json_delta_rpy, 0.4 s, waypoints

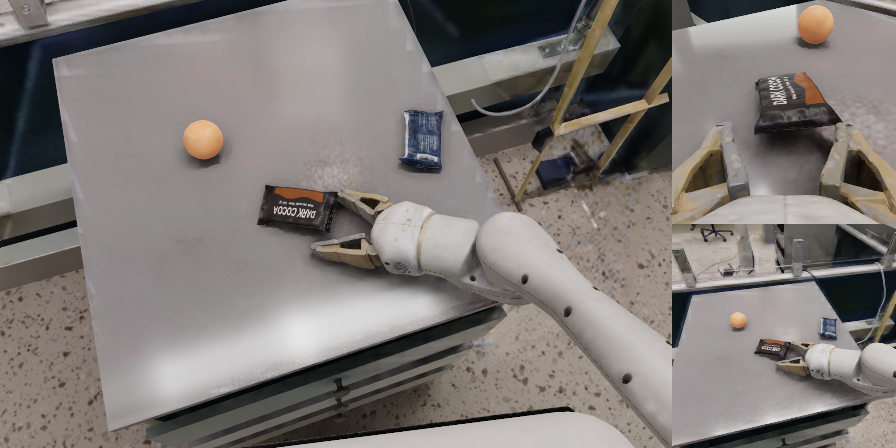R 476 -19 17, 45 82 -34, 88 -48 1, 78. Camera 154 4 740, 40 -4 -91, -12 -99 -1

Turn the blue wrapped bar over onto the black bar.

{"arm": {"position": {"x": -17.5, "y": -32.7, "z": 6.8}, "rotation": {"roll": 0.0, "pitch": 0.3, "yaw": 0.0}, "grip": 0.64}}
